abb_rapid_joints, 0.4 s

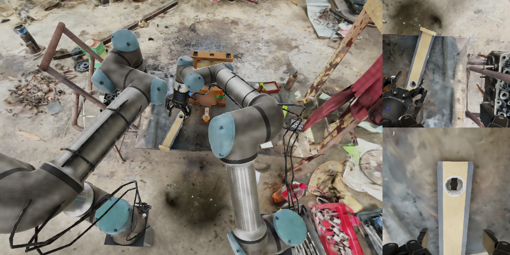R joints 113 -50 71 -93 -75 219, 524 137 74, -37 12 -92, -30 -95 0, 78. L joints 67 -100 105 -106 -86 -24, 488 270 303, 20 0 -98, -3 100 -1, 82. Camera -135 47 1015, 54 1 -84, 6 -100 2
T_ROB_R: MoveAbsJ [112.9,-50.2,71.0,-93.3,-75.1,218.5], vmax, fine, tool0;
T_ROB_R: g_MoveTo 78.2;
T_ROB_L: MoveAbsJ [67.5,-99.8,105.3,-106.3,-85.8,-23.5], vmax, fine, tool0;
T_ROB_L: g_MoveTo 82.3;

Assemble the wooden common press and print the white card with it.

T_ROB_R: MoveAbsJ [113.2,-48.4,74.2,-98.4,-75.0,218.8], vmax, fine, tool0;
T_ROB_R: g_MoveTo 77.6;
T_ROB_L: g_MoveTo 82.4;
